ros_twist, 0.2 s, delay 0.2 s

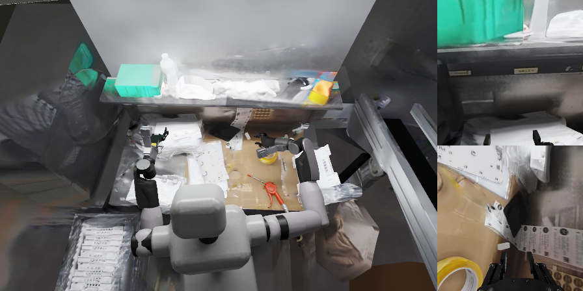R 510 -288 163, 56 56 -60, 67 13 74, 33. L 575 225 257, 95 -13 -27, -14 -99 -2, 70. Camera -150 -37 1337, 48 -3 -88, -10 -99 -2

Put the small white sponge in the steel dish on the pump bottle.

right_twist: {linear: {x: 0.027, y: 0.010, z: -0.047}, angular: {x: -0.54, y: -0.09, z: 0.46}}
right_gripper: {position: 0.033}
left_twist: {linear: {x: 0.000, y: 0.000, z: 0.000}, angular: {x: 0.00, y: 0.00, z: 0.00}}
left_gripper: {position: 0.070}
